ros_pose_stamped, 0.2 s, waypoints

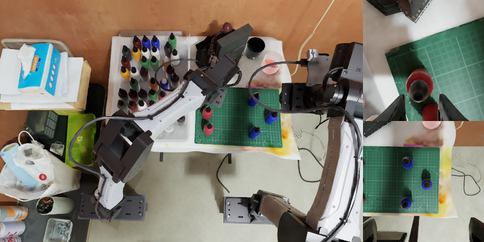R 272 -279 281, 41 0 -91, 1 -100 0, 84. L 364 -74 91, 38 -13 -92, -34 -94 -1, 31. Camera 4 7 897, 31 1 -95, 3 -100 0
right_pose: {position: {x: 0.2724, y: -0.2786, z: 0.2809}, orientation: {x: 0.977, y: 0.005, z: 0.212, w: 0.001}}
right_gripper: {position: 0.0836}
left_pose: {position: {x: 0.3643, y: -0.0736, z: 0.0908}, orientation: {x: 0.964, y: -0.171, z: 0.200, w: 0.033}}
left_gripper: {position: 0.0308}

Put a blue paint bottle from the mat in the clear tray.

right_pose: {position: {x: 0.2797, y: -0.2811, z: 0.2559}, orientation: {x: 0.976, y: 0.033, z: 0.216, w: -0.006}}
right_gripper: {position: 0.0753}
left_pose: {position: {x: 0.3611, y: -0.0622, z: 0.1416}, orientation: {x: 0.968, y: -0.138, z: 0.207, w: 0.026}}
left_gripper: {position: 0.0301}
